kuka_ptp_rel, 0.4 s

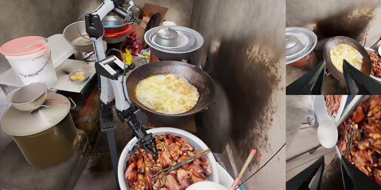R joints -55 101 20 47 3 99, 202 -498 151, 42 -71 -56, -19 54 -82, 41. L joints 52 85 101 -73 55 45, 299 352 503, 83 -26 -49, -24 -97 11, 43. Camera 33 -1008 948, 17 76 -63, 98 -22 0

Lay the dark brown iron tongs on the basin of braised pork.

R: PTP_REL {A1 0.24, A2 0.02, A3 -0.03, A4 0.00, A5 0.42, A6 0.21}
R: GRIP(41.6)
L: GRIP(43.5)
